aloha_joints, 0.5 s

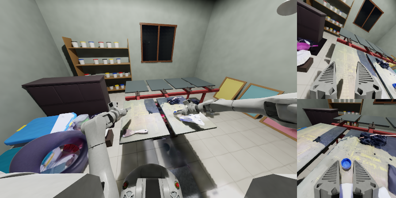R joints 11 -58 -115 -72 80 -7 18, 571 -266 26, 60 43 -67, 59 -81 1, 57. L joints 70 -16 -17 -129 -13 69 -1, 497 238 112, 88 -9 -47, 14 -89 43, 87. Base. Camera -119 26 590, 86 0 -50, 0 -100 0
[1.217, -0.274, -0.293, -2.254, -0.219, 1.205, -0.015, 0.72, 0.186, -1.017, -2.001, -1.264, 1.400, -0.123, 0.323, 0.48, 0.000, 0.000, 0.000]

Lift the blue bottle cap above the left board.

[1.168, -0.435, -0.457, -2.226, -0.675, 1.192, 0.364, 0.49, 0.166, -0.990, -1.995, -1.226, 1.408, -0.108, 0.334, 0.42, 0.000, 0.000, 0.001]
